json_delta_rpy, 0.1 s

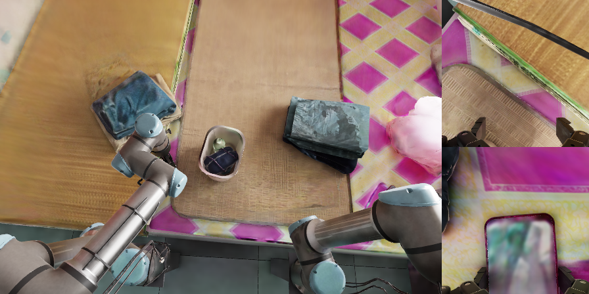R 290 -754 -9, 0 0 -100, -64 77 1, 86. L 406 264 179, 0 0 -100, 81 58 0, 87. Camera 70 29 1253, 34 2 -94, 6 -100 0

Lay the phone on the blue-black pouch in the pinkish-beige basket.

{"right": {"position": {"x": 0.2, "y": -0.2, "z": 2.1}, "grip": 0.52}}
